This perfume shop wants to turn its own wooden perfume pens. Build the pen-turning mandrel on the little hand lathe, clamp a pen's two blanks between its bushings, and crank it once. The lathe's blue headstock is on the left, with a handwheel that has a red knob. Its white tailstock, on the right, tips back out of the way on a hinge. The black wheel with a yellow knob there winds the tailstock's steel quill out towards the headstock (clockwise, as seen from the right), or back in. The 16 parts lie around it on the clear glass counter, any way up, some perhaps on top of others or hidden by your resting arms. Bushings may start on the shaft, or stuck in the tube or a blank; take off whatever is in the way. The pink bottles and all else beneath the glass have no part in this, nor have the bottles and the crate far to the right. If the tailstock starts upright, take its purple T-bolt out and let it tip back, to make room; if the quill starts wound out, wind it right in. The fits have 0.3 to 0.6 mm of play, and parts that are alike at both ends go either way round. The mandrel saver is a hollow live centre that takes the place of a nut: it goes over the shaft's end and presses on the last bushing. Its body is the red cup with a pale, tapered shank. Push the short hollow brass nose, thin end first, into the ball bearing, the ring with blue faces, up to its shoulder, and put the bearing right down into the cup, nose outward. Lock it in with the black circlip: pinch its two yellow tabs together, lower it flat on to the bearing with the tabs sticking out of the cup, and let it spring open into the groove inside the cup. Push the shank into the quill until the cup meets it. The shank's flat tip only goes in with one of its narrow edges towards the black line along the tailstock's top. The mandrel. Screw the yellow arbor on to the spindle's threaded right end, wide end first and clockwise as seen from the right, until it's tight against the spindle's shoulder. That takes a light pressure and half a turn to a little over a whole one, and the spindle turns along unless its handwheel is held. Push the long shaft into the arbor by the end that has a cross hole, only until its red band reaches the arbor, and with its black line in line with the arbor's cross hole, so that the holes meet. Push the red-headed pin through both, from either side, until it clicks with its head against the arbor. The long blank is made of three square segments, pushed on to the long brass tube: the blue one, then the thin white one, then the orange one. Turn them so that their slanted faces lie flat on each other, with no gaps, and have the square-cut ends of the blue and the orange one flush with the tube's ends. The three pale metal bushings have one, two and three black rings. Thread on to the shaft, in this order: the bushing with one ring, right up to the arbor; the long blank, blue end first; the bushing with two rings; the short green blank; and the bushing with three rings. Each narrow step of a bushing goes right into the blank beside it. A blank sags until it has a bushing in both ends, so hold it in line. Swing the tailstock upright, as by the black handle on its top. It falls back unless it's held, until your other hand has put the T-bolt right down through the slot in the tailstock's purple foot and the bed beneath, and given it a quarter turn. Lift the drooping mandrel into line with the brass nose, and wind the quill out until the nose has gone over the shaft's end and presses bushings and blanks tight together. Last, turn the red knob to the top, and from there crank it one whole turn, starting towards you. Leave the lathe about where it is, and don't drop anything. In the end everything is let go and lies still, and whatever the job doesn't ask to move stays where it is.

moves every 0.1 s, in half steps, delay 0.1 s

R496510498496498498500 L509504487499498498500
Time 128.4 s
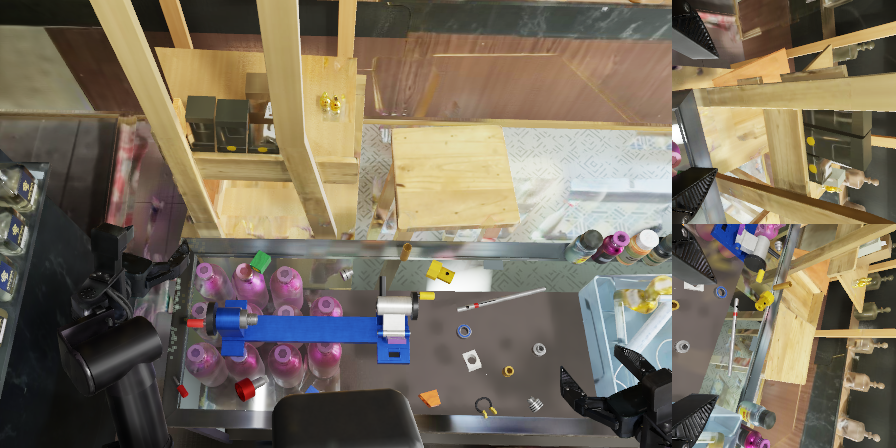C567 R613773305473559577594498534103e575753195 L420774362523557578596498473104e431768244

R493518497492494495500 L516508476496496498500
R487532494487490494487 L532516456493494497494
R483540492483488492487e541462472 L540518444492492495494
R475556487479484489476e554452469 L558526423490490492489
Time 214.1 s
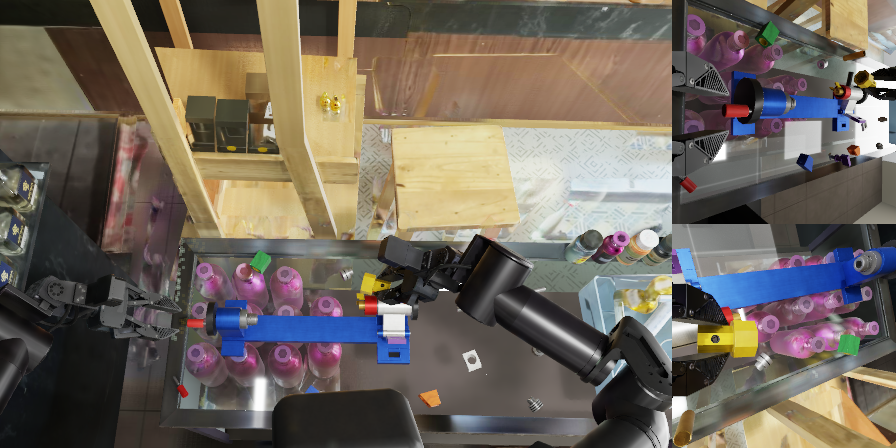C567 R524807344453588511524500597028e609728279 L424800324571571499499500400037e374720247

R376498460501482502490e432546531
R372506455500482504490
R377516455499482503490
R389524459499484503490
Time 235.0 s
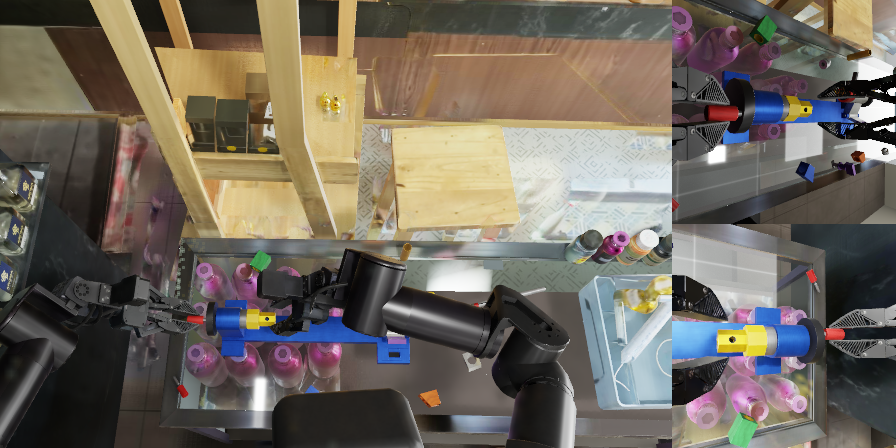C567 R474805328450587499500501600038e578738295 L432807326570571500500500400017e377728248

R563496514504498495500 L500502496
R583504516503496493494 L500502496
R599506518503494493494 L501502497
R616506524504494491492 L501502497
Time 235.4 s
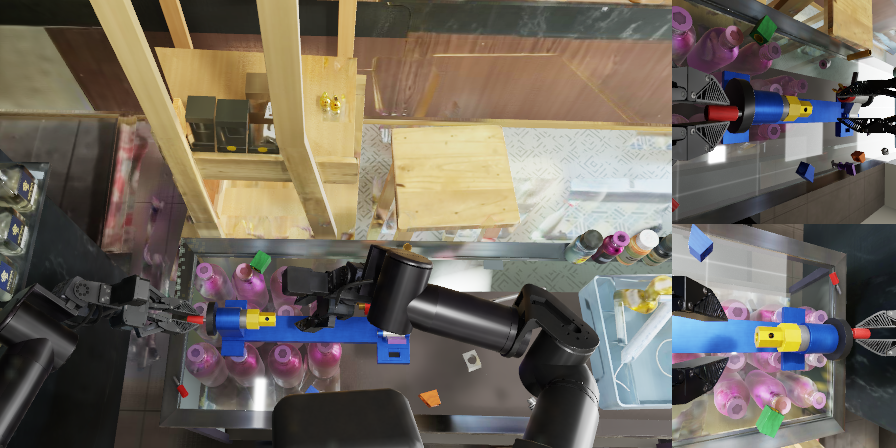C567 R488805330453588498497500600036e588733293 L432807326570571500500500400017e377728248

R625508523504494488494e574470468 L500502496
R630504522504494488494e573472461 L500502496
R627504517502496492500 L501502497
R630502522504496491500 L501502497
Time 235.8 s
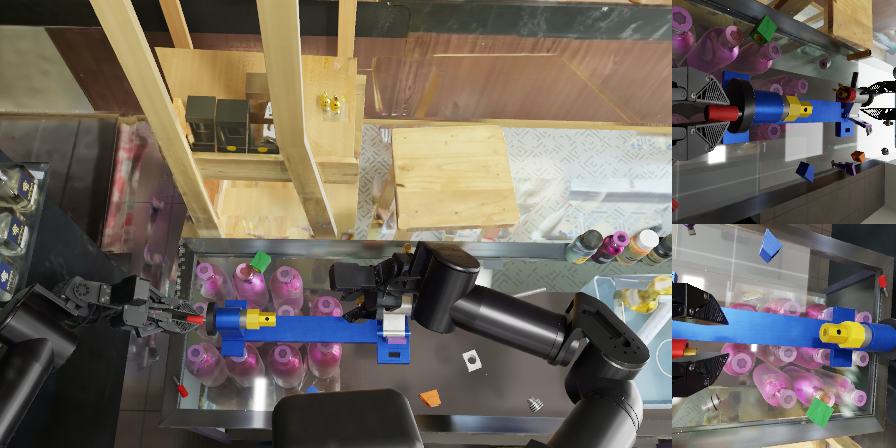C567 R513806334460592498492499600028e603727287 L432807326570571500500500400017e377728248

R633502523503494489500 L500502496
R633500523503494489500 L500502496
R633500523503494489500 L501502497
R627502522503496489500e535484459 L501502497
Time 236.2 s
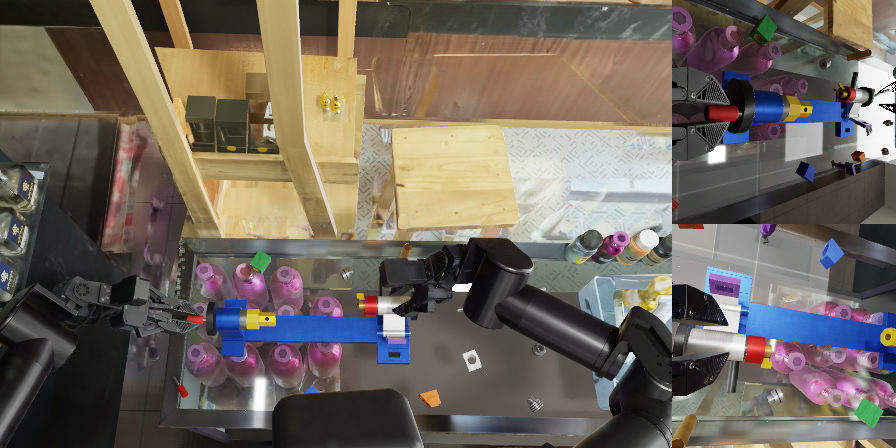C567 R535806337466594497488498599027e614720280 L432807326570571500500500400017e377728248

R623504522501496490500e529490463 L500502496
R611512518500496493500 L500502496
R612520520502496492500 L501502497
R612530517501496490500 L501502497
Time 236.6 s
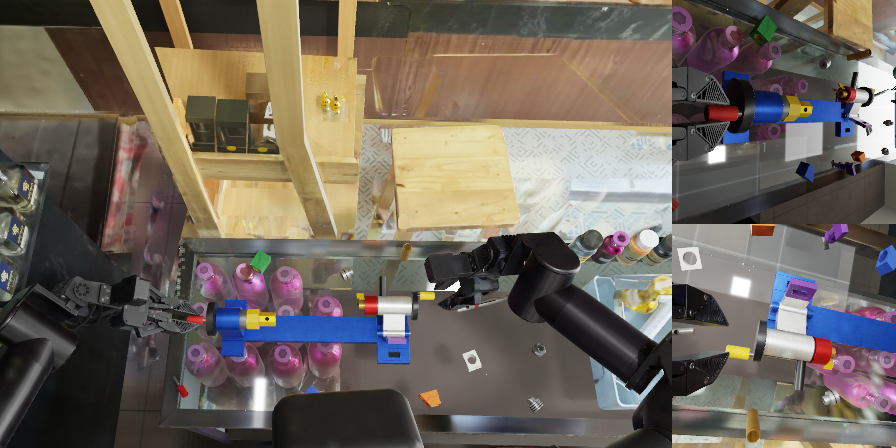C567 R562808341473596497482498598027e620716273 L432807326570571500500500400017e377728248

R616540515499496491500 L500502496
R610542513499496491500 L500502496
R607542513499496491500 L501502497
R586534512500496493500e491522501 L501502497
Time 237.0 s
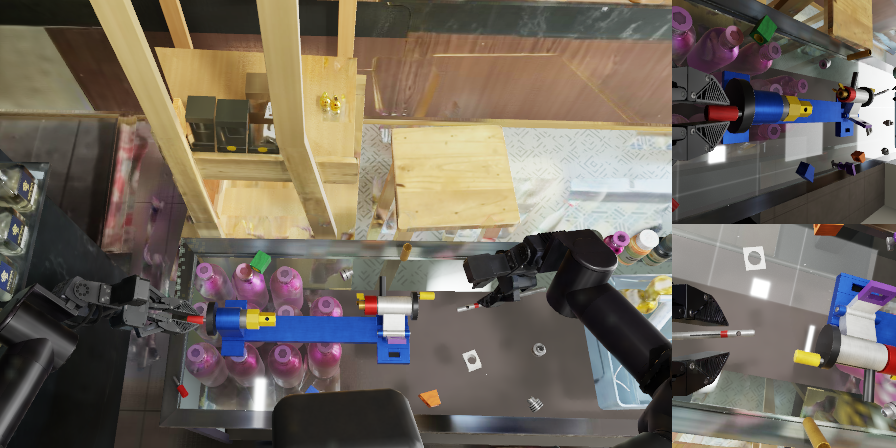C567 R584815344479598496479499598027e621716272 L432807326570571500500500400017e377728248

R570528510501498494500e489522505 L500502496
R546522509501500497500 L500502496
R538516507 L501502497
R517508504 L501502497
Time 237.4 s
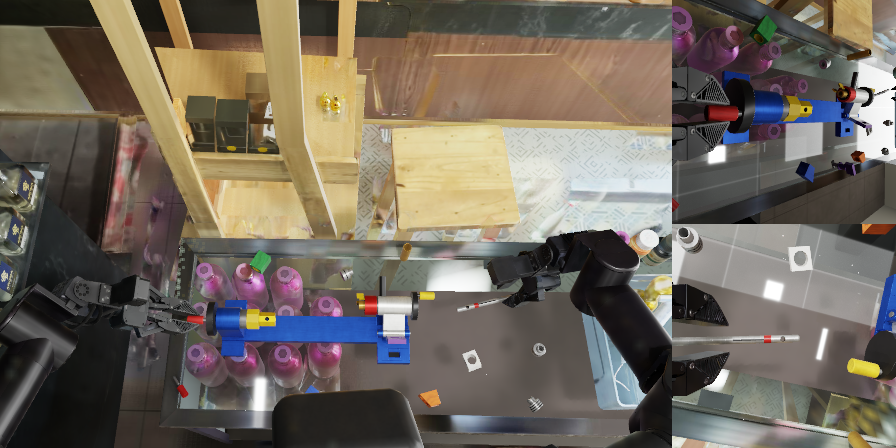C567 R597820345483598496477500597027e619719272 L432807326570571500500500400017e377728248

R507502503 L500502496
L500502496
L501502497
L501502497
R498500504 L500502496
L500502496
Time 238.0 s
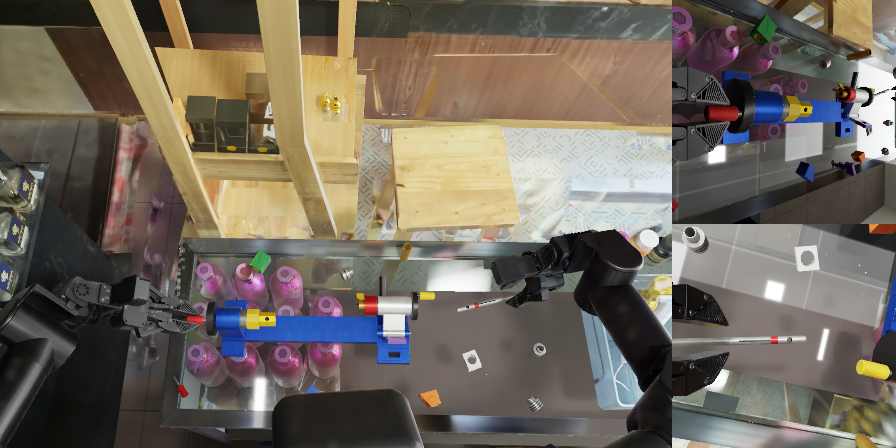C567 R599821346483598496477500597027e619720273 L432807326570571500500500400017e377728248

L501502497
L501502497
L500502496
L500502496
L501502497
L501502497
R497512499500498500500 L500502496
R497524499 L500502496
R494536499 L501502497
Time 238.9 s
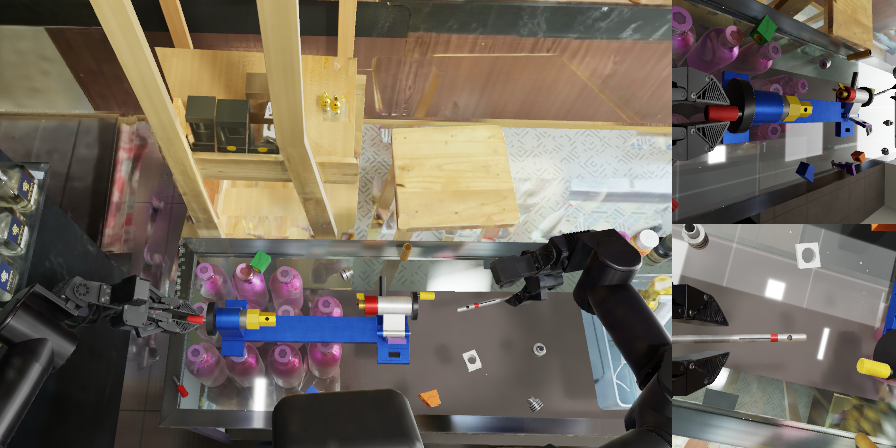C567 R599822346483598497476499597027e618720274 L432807326570571500500500400017e377728248

R495542496498498501500 L501502497
R494538494 L500502496
R497532495 L500502496
R497526495 L501502497
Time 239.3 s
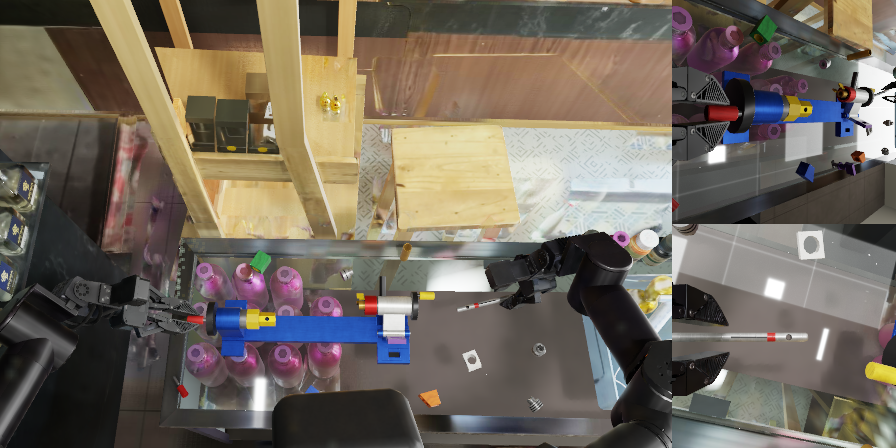C567 R598829347482598496475499597027e615724276 L432807326570571500500500400017e377728248

R497524495 L501502497
R498516494 L500502496
R500508496 L500502496
R501502497499500498473 L501502497
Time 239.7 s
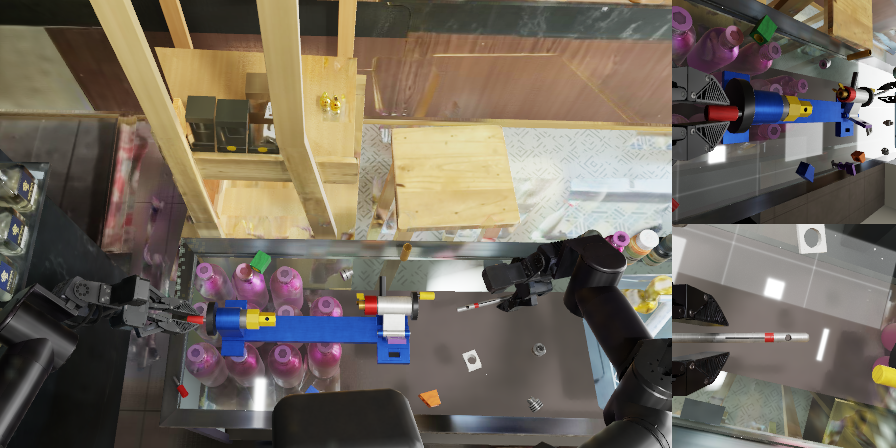C567 R597832346482598496475499597027e613725277 L432807326570571500500500400017e377728248

R501502497499500498473 L501502497
R501504497500500500481 L500502496
R500504496500500500490 L500502496
R500504496500500500490 L501502497
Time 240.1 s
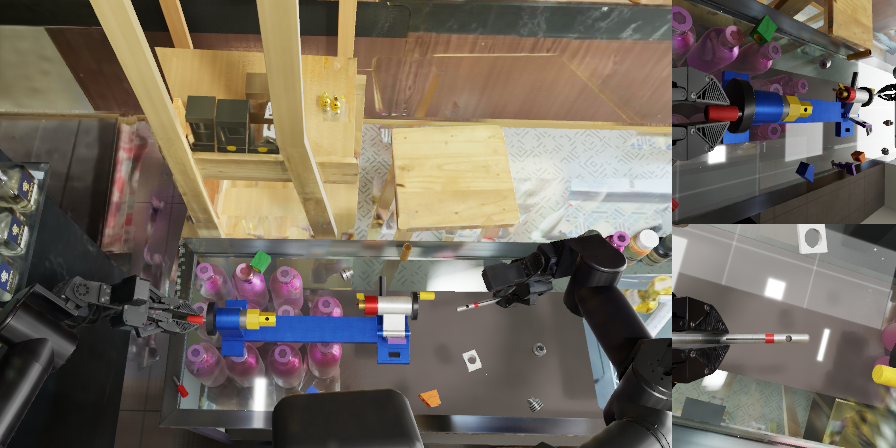C567 R597832346483598496475499597011e613725277 L432807326570571500500500400017e377728248

R500504496499500498490 L501502497
R500504496 L500502496
R501504494 L500502496
R501504494 L501502497
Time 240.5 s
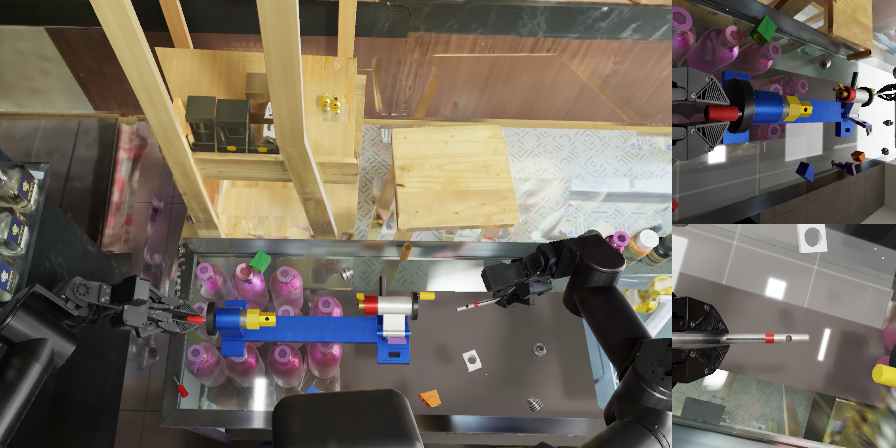C567 R597832347483598496475499597011e613725277 L432807326570571500500500400017e377728248

R501504494 L501502497
R501504494 L500502496
R501504494 L500502496
R501504494 L501502497
R500504496 L501502497
R501504497 L500502496
R501504497 L500502496
R501504497 L501502497
R500504496 L501502497
R500504496 L500502496
R501488497 L500502496
R501474497 L501502497
R498456501 L501502497
R494444509 L500502496
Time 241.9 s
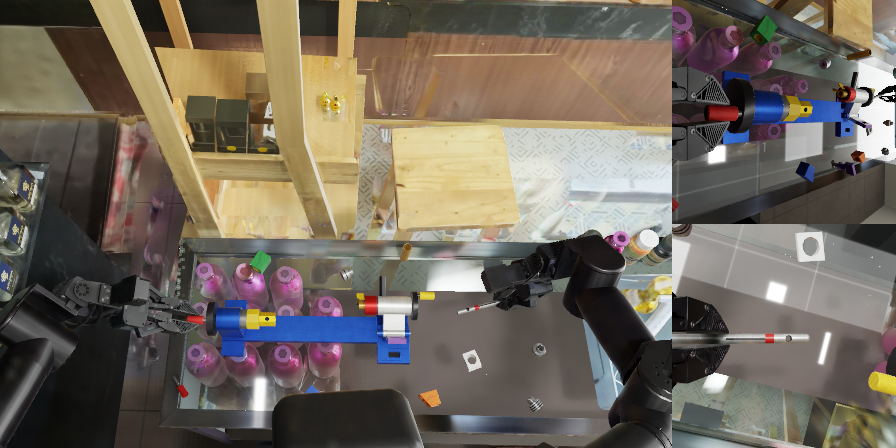C567 R597830345484599494474501597011e615724275 L432807326570571500500500400017e377728248

R476446508504504502490 L500502496
R461454506504504502490 L501502497
R437450497504504502490 L501502497
R423444494506506501490 L501502497
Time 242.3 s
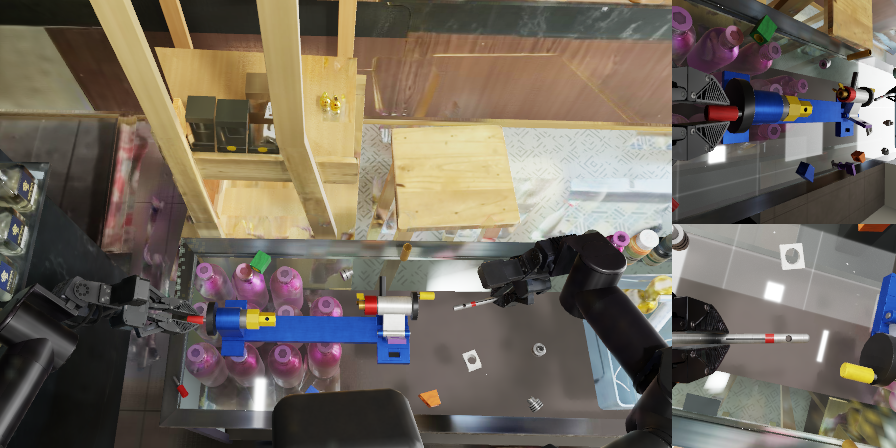C567 R592822344484599496477501597011e619720272 L432807326570571500500500400017e377728248

R412438492506504501490 L500502496
R408436489506504501490 L500502496
R412444492506504501490e500508496 L501502497
R418454493506504501490e494516502 L501502497
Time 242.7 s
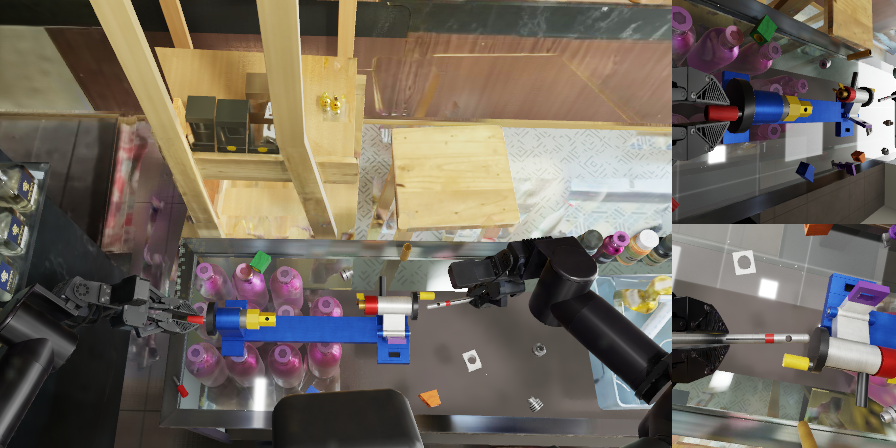C567 R576812341485599499481498598011e621718270 L432807326570571500500500400017e377728248

R415474489504506502490 L501502497
R412482487504504502490 L501502497
R396488485504506502490 L500502496
R384492481503506501490 L500502496
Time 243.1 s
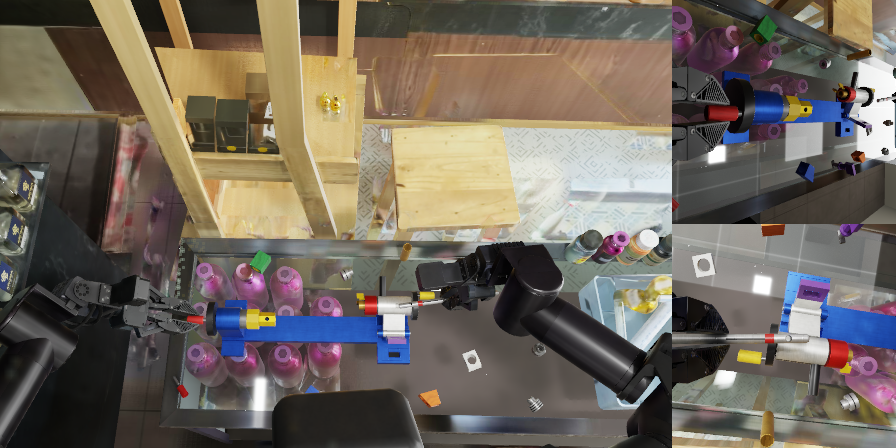C567 R560807338485599502487496599011e618722272 L432807326570571500500500400017e377728248

R367496477504506502490 L501502497
R360496477506508501490e424562545 L501502497
R357502476506506501490e409566548 L501502497
R352512468502506503490 L501502497
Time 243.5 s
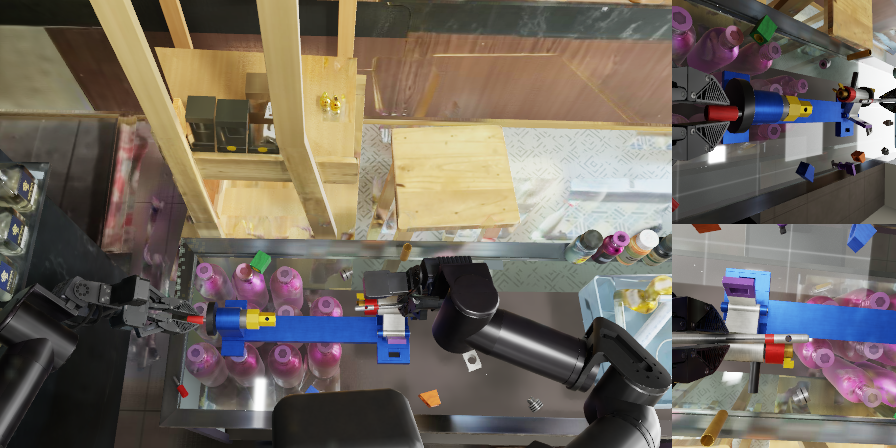C567 R536807335486599507493492599011e606731280 L432807326570571500500500400017e377728248

R369518472502506503490 L500502496
R379518477504506502490 L500502496
R405516484503506501490 L501502497
R415512485503504501490 L501502497
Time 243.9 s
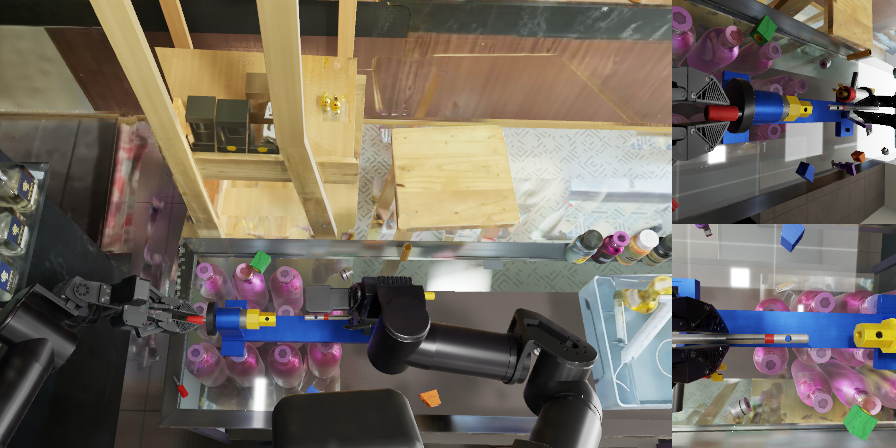C567 R511811329485598509498490600011e587741288 L432807326570571500500500400017e377728248

R441506497 L501502497
R453500497 L501502497
R479498504e476510499 L501502497
R490496506e488508496 L500502496
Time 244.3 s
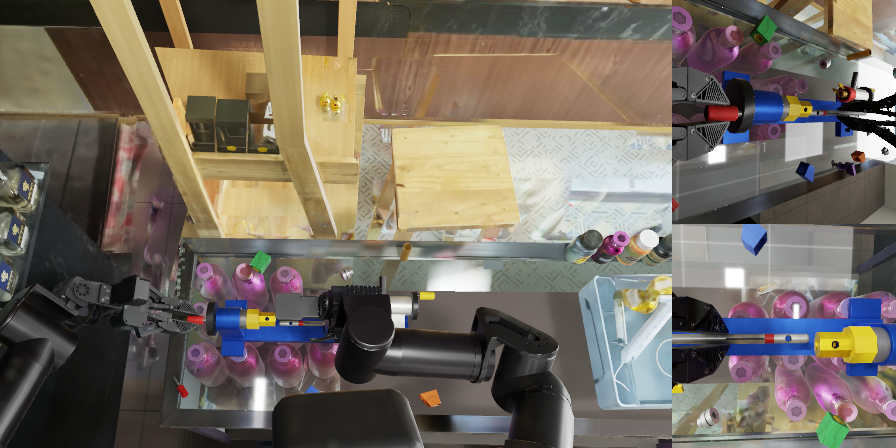C567 R500812327486598511500489599011e576744290 L432807326570571500500500400017e377728248

R498500501 L501502497
R498496504 L501502497
R499496506 L501502497
R499496506 L501502497
R499496506 L501502497
R499496506 L501502497
R499496506 L501502497
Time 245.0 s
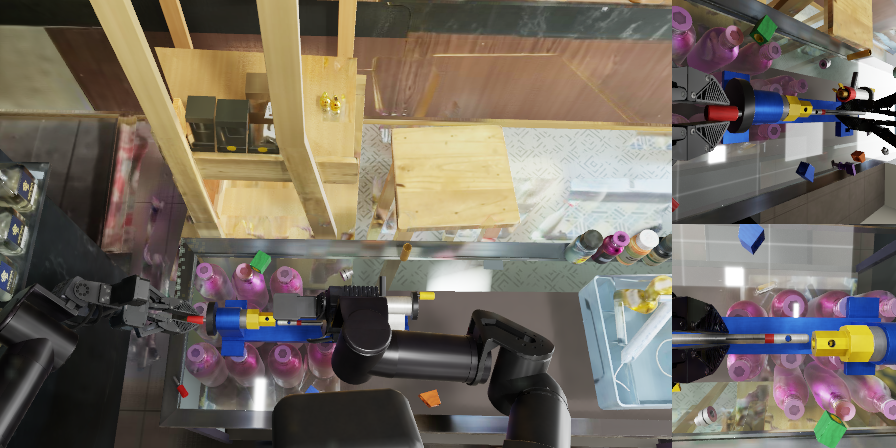C567 R499813327486598511500489599011e575745289 L432807326570571500500500400017e377728248

R499496503 L501502497
L501502497
L501502497
L501502497
L501502497
L501502497
L501502497
L501502497
L501502497
R497496502512500500490 L501502497
R496494505523500499490 L501502497
R496500493514498500490 L501502497
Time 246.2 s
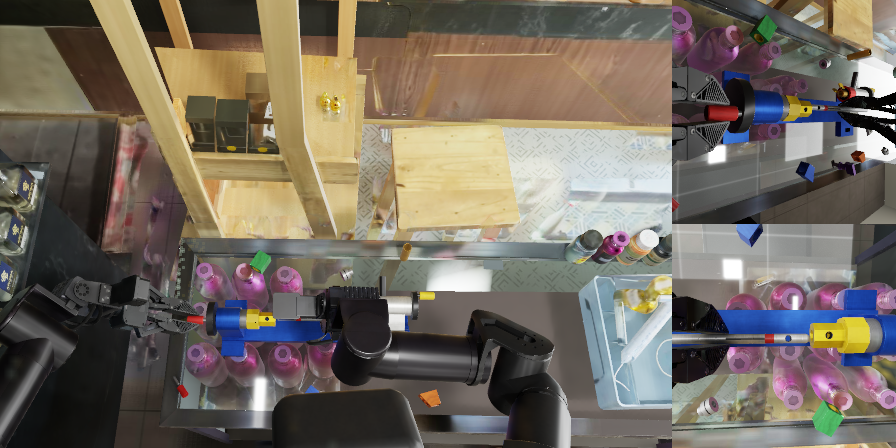C567 R499811329485597517501483598011e575745289 L432807326570571500500500400017e377728248

R500506488 L501502497
R501504497 L501502497
R500504500 L501502497
L501502497
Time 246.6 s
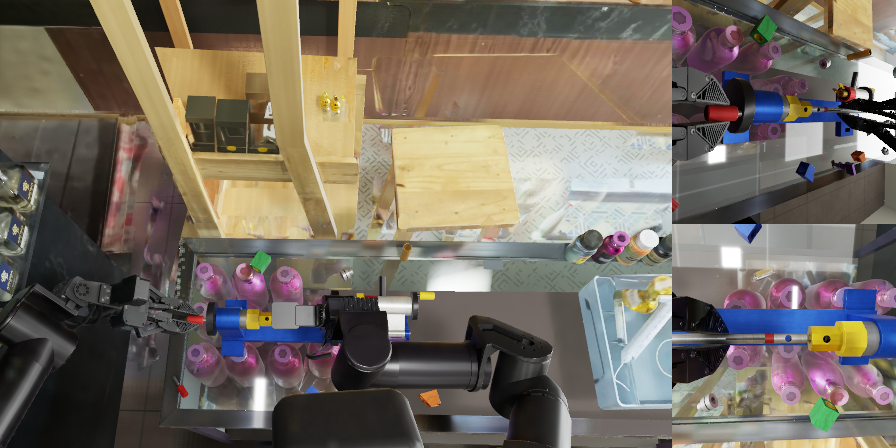C567 R498811328485597521500479598011e575746288 L432807326570571500500500400017e377728248

L501502497
L501502497
L501502497
L501502497
L501502497
L501502497
L501502497
L501502497
L501502497
L501502497
R497500499 L501502497
R493500500 L501502497
R491500501 L501502497
R493500500 L501502497
R493498500 L501502497
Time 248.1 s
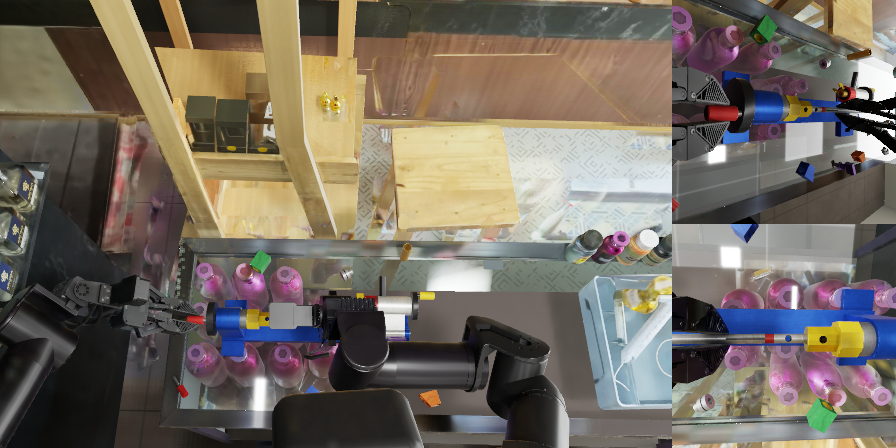C567 R497811328485597521500479598011e574747288 L432807326570571500500500400017e377728248

R494500499e490510492 L501502497
Re495510492 L501502497
L501502497
L501502497
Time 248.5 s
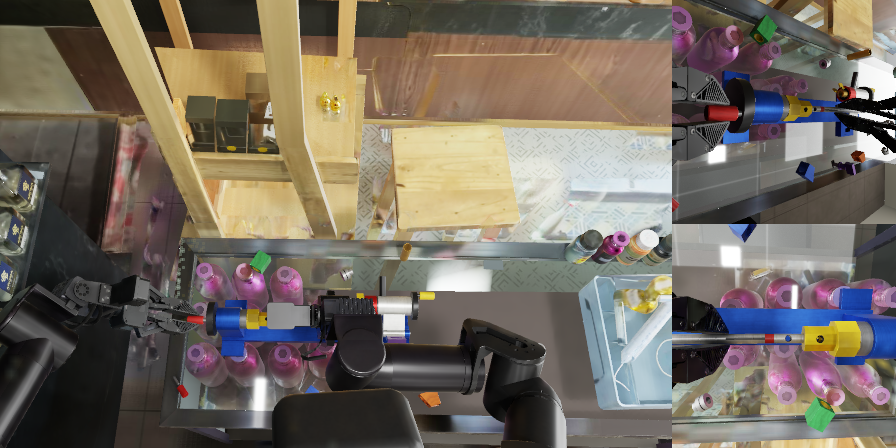C567 R496811329485597521500479598011e573748287 L432807326570571500500500400017e377728248

L501502497
L501502497
L501502497
L501502497
L501502497
L501502497
L501502497
L501502497
L501502497
R493500500 L501502497
R484500501497500499490 L501502497
R478498499 L501502497
R477498501 L501502497
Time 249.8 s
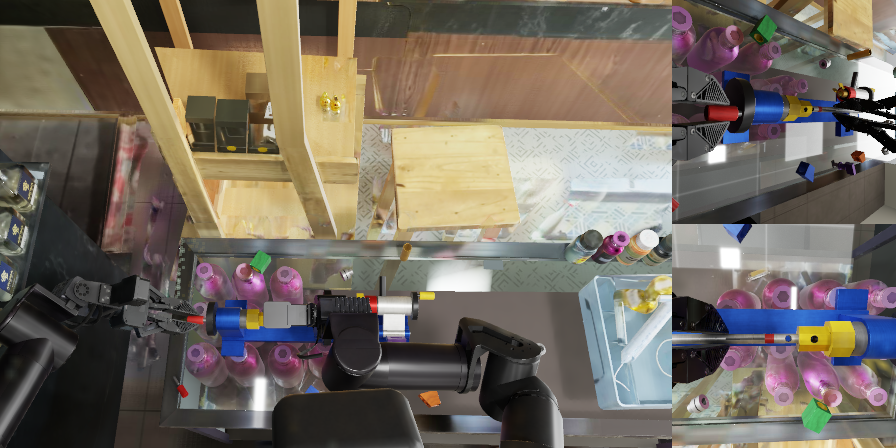C567 R494811328485597520500480598011e571748288 L432807326570571500500500400017e377728248

R477498501 L501502497
R474498500e472512494 L501502497
R477498501e475514490 L501502497
R476500499 L501502497
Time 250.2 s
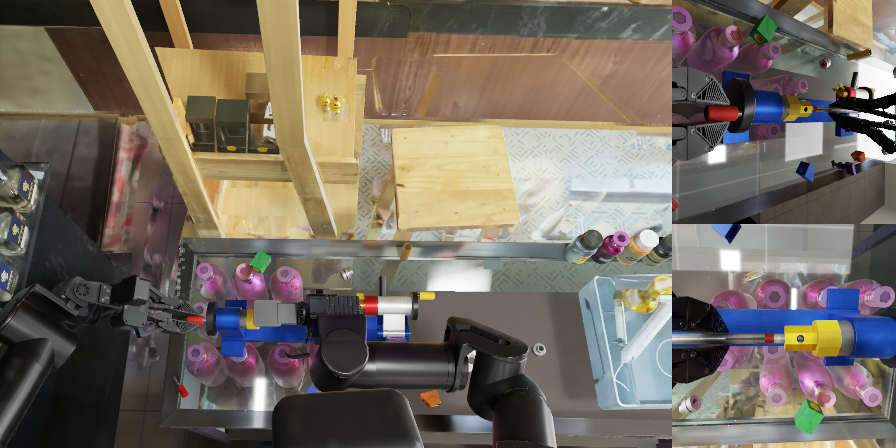C567 R490811329486597520500480598011e567749288 L432807326570571500499500400017e377728248

R486498500 L501502497
R493498500 L501502497
R496498500 L501502497
L501502497
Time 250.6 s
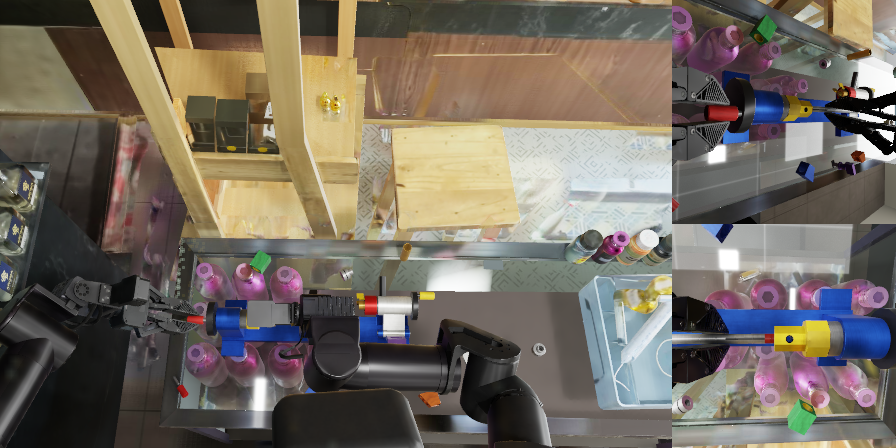C567 R488811328486597520500480598011e564750287 L432807326570571500499500400017e377728248

L501502497
L501502497
L501502497
L501502497
L501502497
L501502497
L501502497
L501502497
L501502497
L501502497
R497498499 L501502497
L501502497
L501502497
L501502497
L501502497
hold
L501502497
L501502497
L501502497
L501502497
L501502497
L501502497
hold
L501502497
R499500498500500500514 L501502497500500500514
R500500500500500500512 L501500497500500500512
R500500500500500500510 L499502498498500501510
R512506504 L490508499
R515506505 L490508499
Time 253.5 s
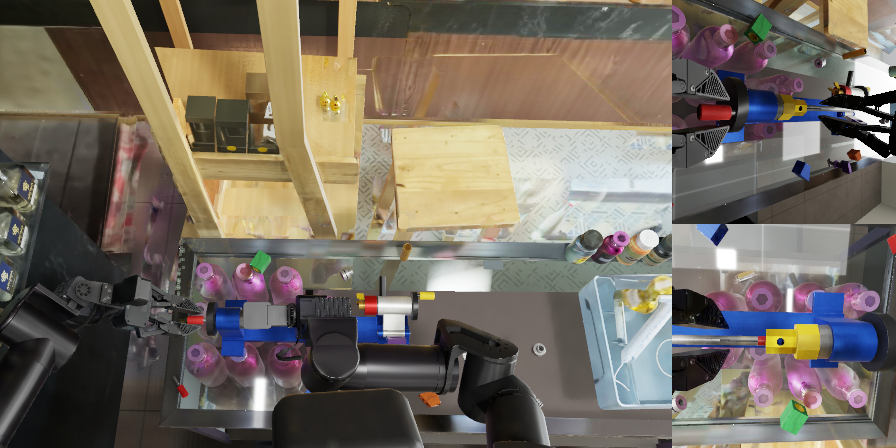C567 R486810328484597519499480598021e563750287 L433806326571570499499500400027e377728248

R513506506 L489508497
R513508506 L489508497
R515508505 L489508497
R515508505 L489508497
R515508505 L489508497
R514508503 L490508499
R514508503 L493506500
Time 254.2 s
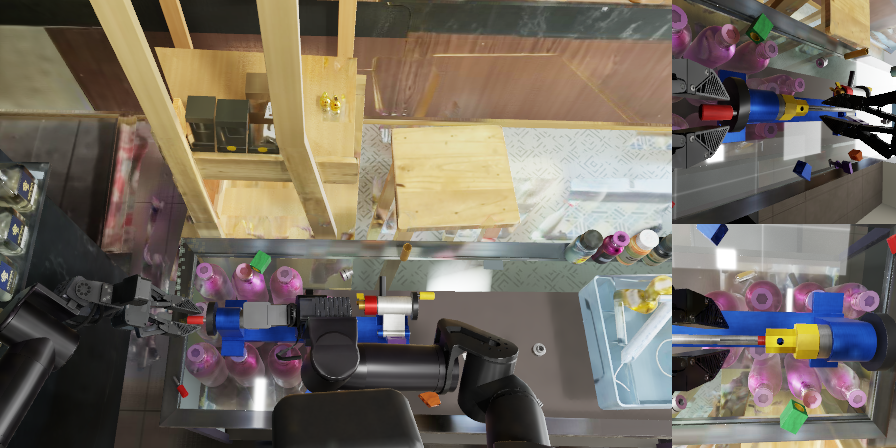C567 R486810328484597519499480598021e563749288 L433807326571571499499500400027e377728248

R511506503 L496502500
R511506503
R511506503
R507506503
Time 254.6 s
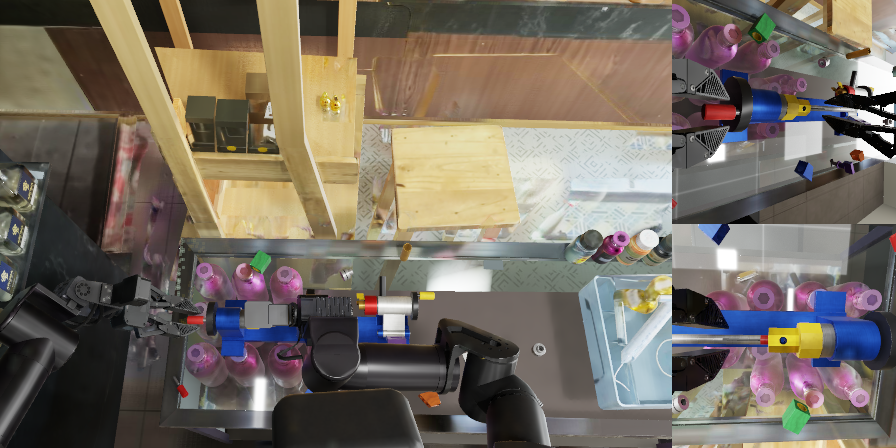C567 R487811328485597520499480598021e563749288 L432807325571571499499500400027e377728248

R504504502
hold
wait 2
R503486498 L488490500
R506472494 L477480501
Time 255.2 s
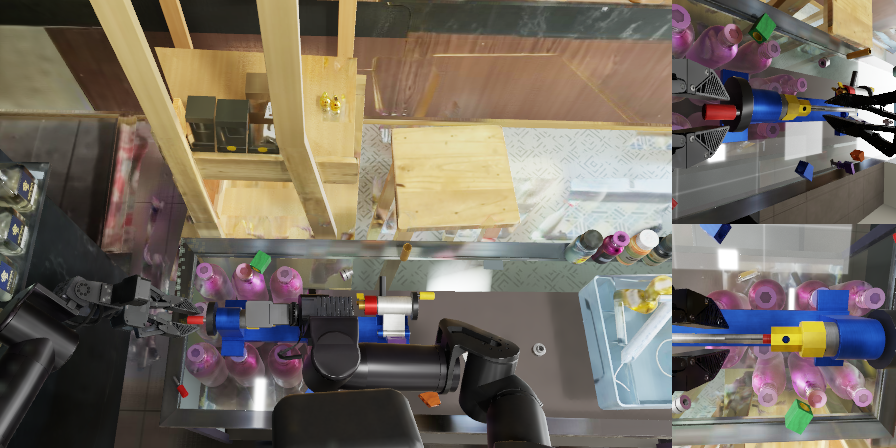C567 R487811328485597519500480598021e564749288 L432807325571571499499499400027e377727248

R507458496 L467470500
R508458490 L463468497
R510472496498496501500 L470474490506504506500
R513484506497494502500 L479482485508508509500
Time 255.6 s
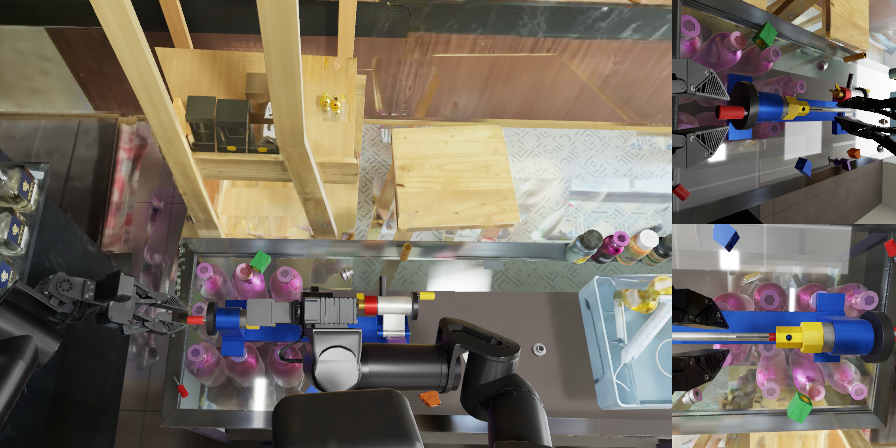C567 R489803327485597520499480598021e565749288 L426801326570571500499500400027e375722248

R522500524495490503500 L492490472512514516500
R525512536493488504500 L499496468518516522500
R538526549490484506507 L502510451519524526500
R547532560488480507507 L501526442517528532500
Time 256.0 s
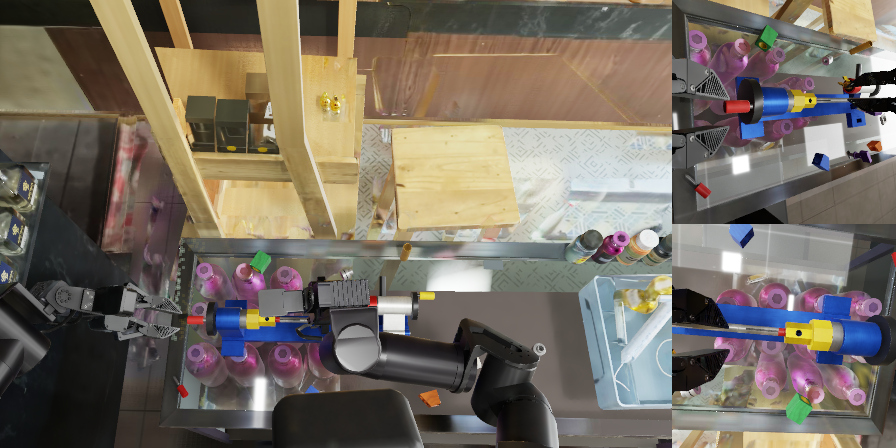C567 R492804332481597514490484598022e571750286 L424799322561579504490512401027e371708247

R563538578486476509510 L504542436518530536500
R568544589485472510507 L503550430520534539500
R571542595486474509509 L507548425520538539500
R568536592488474507506 L509542428517538539500
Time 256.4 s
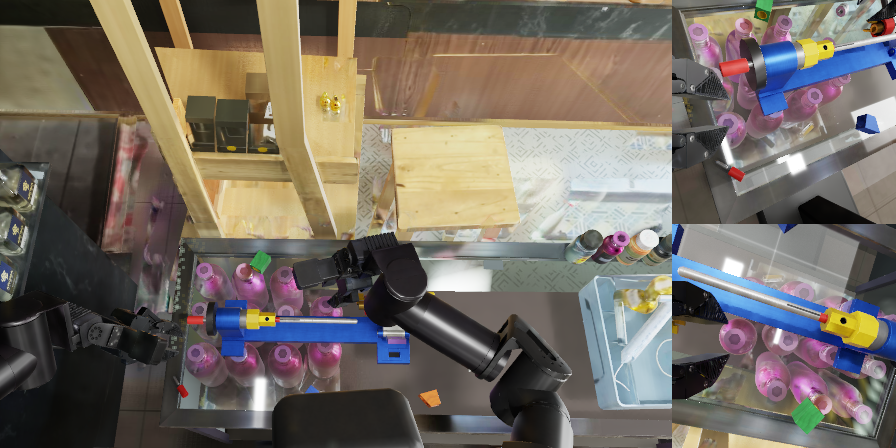C567 R501812343474597500472493596031e578748285 L424806314542590507469522408027e370692251

R555530576490478506507 L513536430516538540500
R546522566492482505500 L515534429514538541500
R530514547493488504500 L520532426510538539500
R523510537497492502500 L523532428508536535500
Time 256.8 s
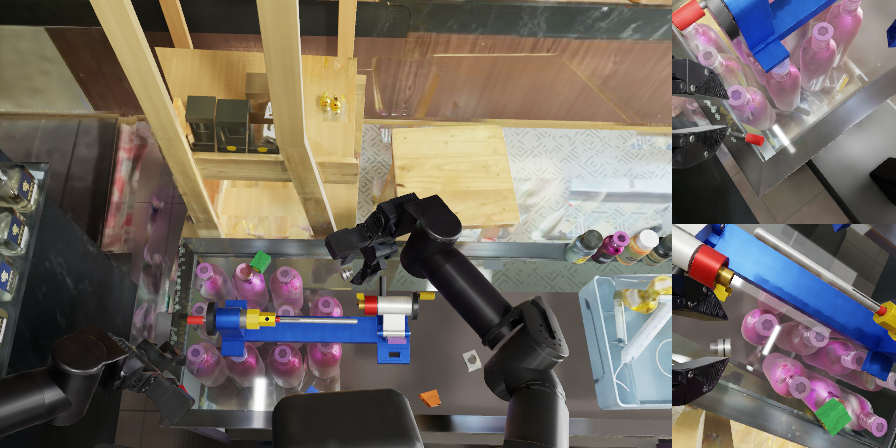C567 R513819358470594486455499589039e574740294 L422814302509599514435517426027e370690252

R510504520 L522530434504528528500
R503500508 L523528438499522522500
R497498502 L517522456498516515500
R496498500 L515516472499510510500e511570439
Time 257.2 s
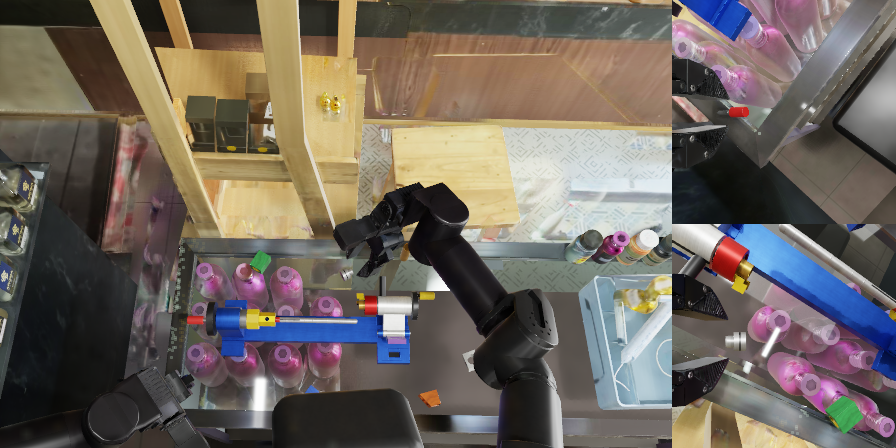C567 R515820362470594484453500588040e570737298 L423819291490598518418502443027e370705244

L509508487500504504500e508538464
L506504491
L502502496
hold
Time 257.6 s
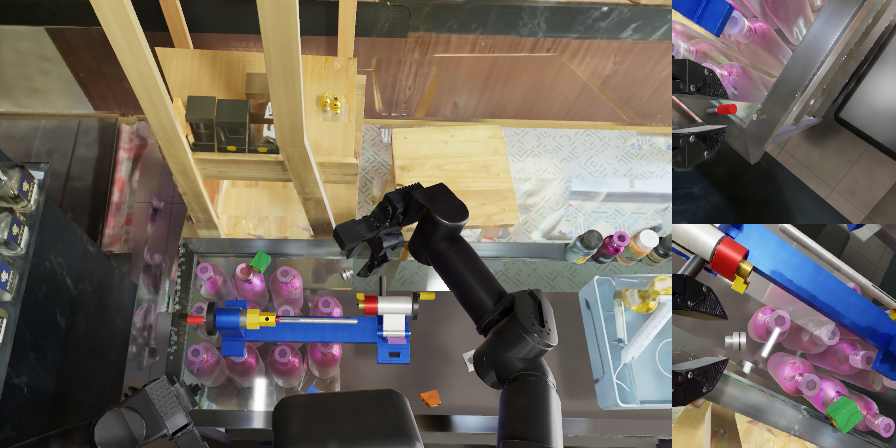C567 R515820362470594484453500588040e570737298 L425820289487597519416500445027e371712237

hold
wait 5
R497512499 L500504504500494500500
R493524500 L500510512498490501500
R491536496 L503516517499490498500
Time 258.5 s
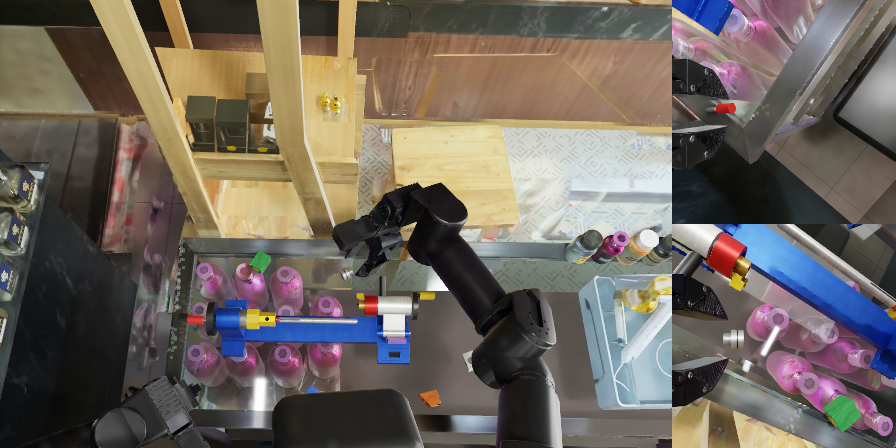C567 R514821362469594484452499588040e569737298 L425821289487598517418499443027e372715236

R491540496 L503520519501492497500
R494536494 L500528514
R497530495 L497534511
R498524497 L497530511
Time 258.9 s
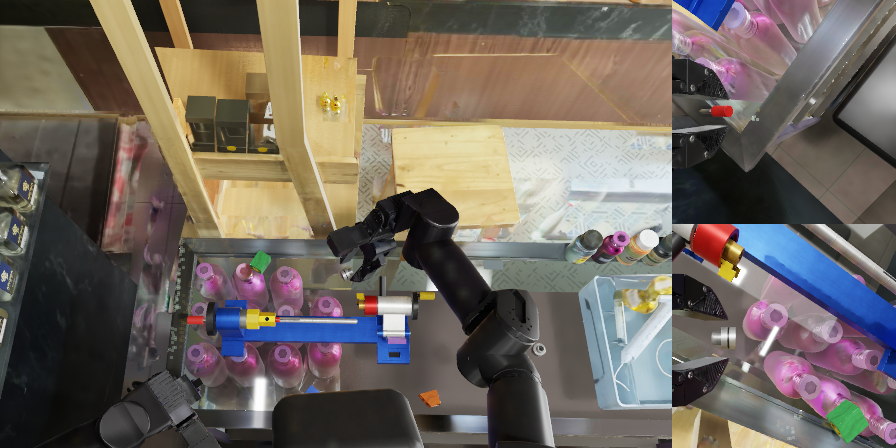C567 R512828361469594484452499588040e563737299 L424826291486598516420499440027e374722233

R495522496 L498526508
R499514498 L498522508
R502506499 L499522506
R504502500 L500512504
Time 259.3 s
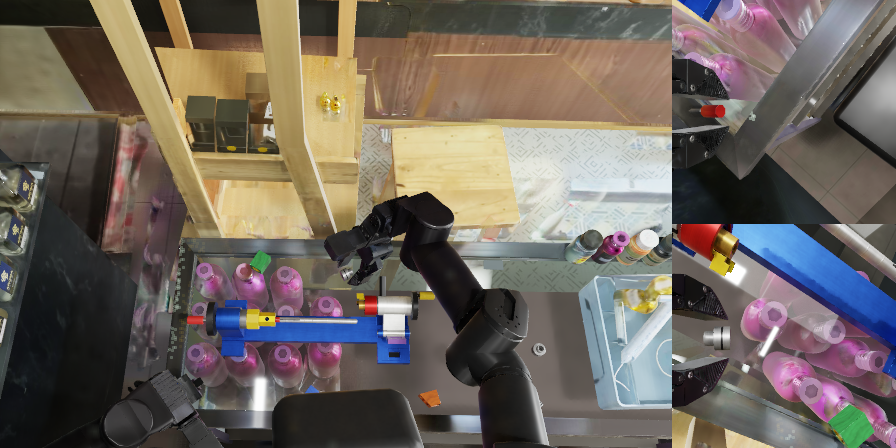C567 R511832361469594484452499588040e559736299 L423832292486598516420499440027e376726231

L502504503
R504502500499500498460 L502500503500500500473
R506504498498500497460 L501500502500500500473
R503502501499500498469 L500500500500500500481
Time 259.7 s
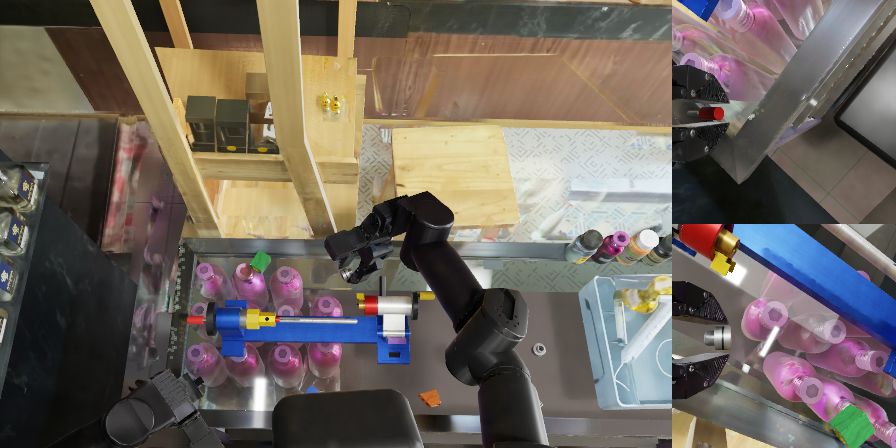C567 R511832361470594484452499588031e559736299 L424833293487598516420499440020e377728231

R502500499500500500476e507498500 L499502498500500500488
R504500500500500500476e512500500 L499502498500500500488
R510502501501500497476 L499502498500500500488
R506502501
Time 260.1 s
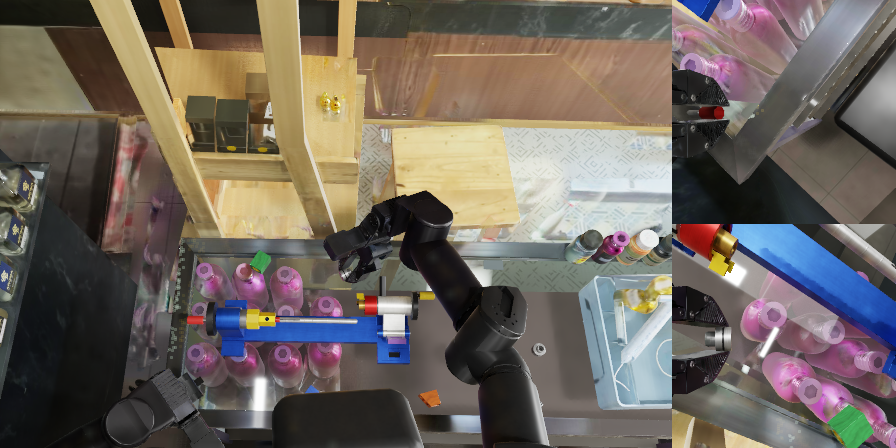C567 R511832360470594484452500588025e558736300 L424832293487598517420499440013e377728231

R504502500
R506504498
R506504498
R505504497
R503504498
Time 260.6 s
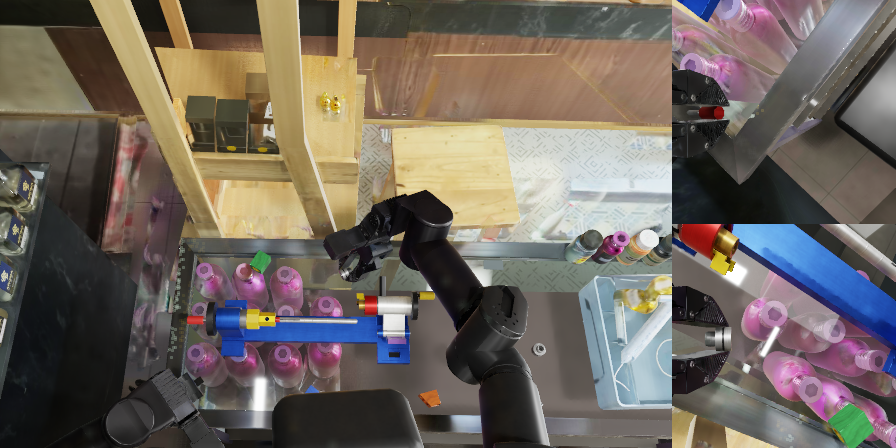C567 R511831361470594484452499588025e559736300 L424832293487598517420499440013e377728231

R506504498
R506504498
hold
hold
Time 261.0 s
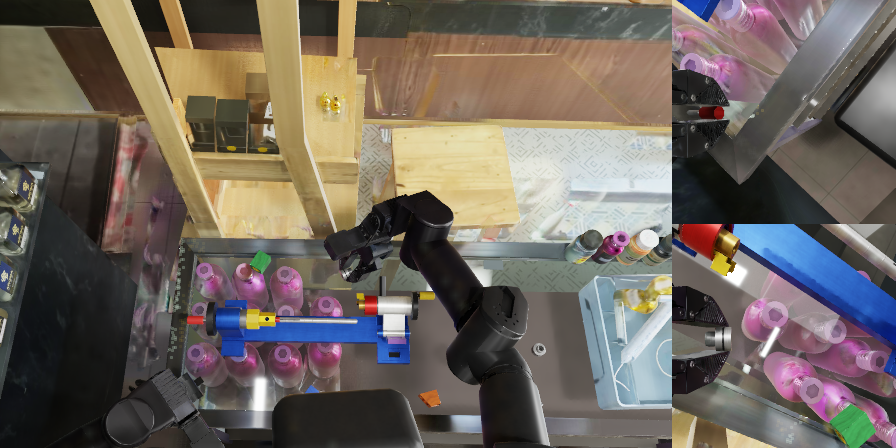C567 R511832361470594484452500588025e560736300 L424832293487598517420499440013e377727231

R502488499 L499486498
R502474499 L499472498
R502460499 L502454503499500498490
R502452496 L505444504
R503446486499506503490 L512438511496500493490
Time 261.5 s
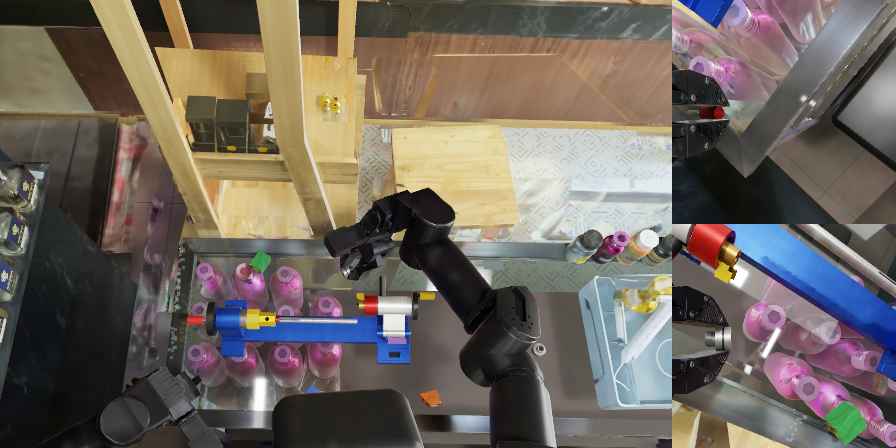C567 R511826360471594484452500588025e566737298 L424826293487598515421499439013e374722233

R507446477498512504490 L520438513490498485490
R512442466497514507490 L524424527490496480490
R512438462495516508490 L527410532488496477490
R514446465497514507490 L530406533488498477490
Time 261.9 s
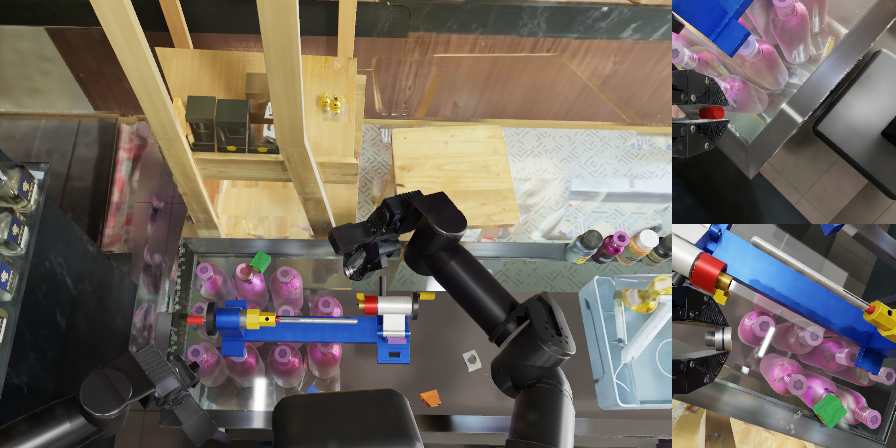C567 R513814356467593485460501592025e579739294 L430813295500600506424504436013e371711240

R510454468497512507490 L527410532489498479490
R511470465497514507490 L530432526490490473490
R513484464496516505490 L523438533493494481490
R518496453493520507490 L521458529491494482490
